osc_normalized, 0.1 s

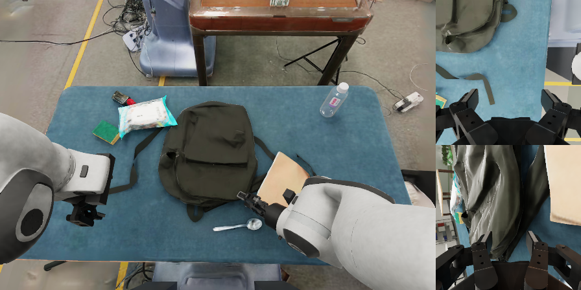R 360 -115 62, 49 65 -57, -35 -46 -82, 48. L 329 245 304, -1 -1 -100, -100 1 1, 85. Camera 215 -40 855, 40 2 -91, 0 -100 -2

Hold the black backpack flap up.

[0.037, 0.048, -0.007, 0.000, 0.000, 0.000, -0.13, 0.000, 0.000, 0.000, 0.000, 0.000, 0.000, -1.00]
